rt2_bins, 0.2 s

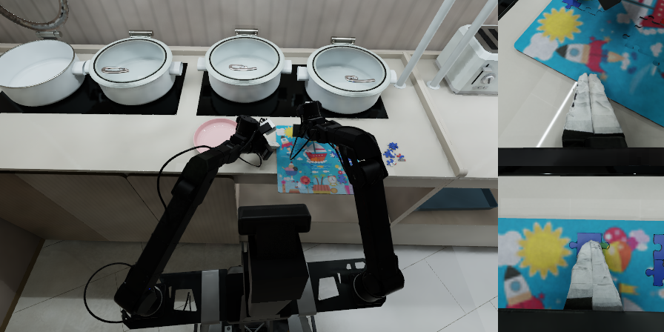R 555 -214 17, 68 -5 -73, -9 -100 -1, 0. L 489 -102 14, 36 -79 -50, -91 -41 -1, 0. Camera -113 44 809, 54 -4 -84, -6 -100 0

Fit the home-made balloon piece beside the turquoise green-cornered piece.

0 129 128 132 128 127 128 255 128 128 128 128 128 128 255
